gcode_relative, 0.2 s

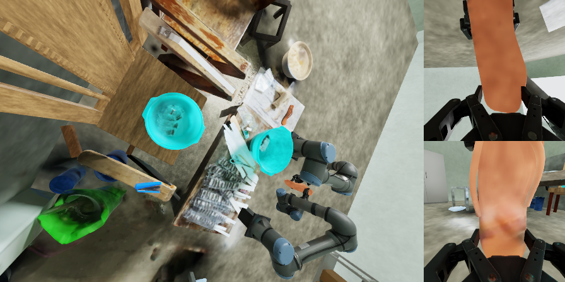R -503 -70 234, 69 72 0, 72 -69 3, 80. L -510 -75 395, -61 -73 -31, 73 -67 14, 70. Camera 928 -11 1202, -42 -7 -91, -80 -44 40

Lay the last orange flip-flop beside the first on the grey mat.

T1 G91 G1 X0.8 Y0.7 Z0.0 A0.1 B-0.2 C0.0 S39.5
T2 G91 G1 X0.8 Y-0.8 Z-0.6 A0.0 B-0.1 C0.2 S35.3
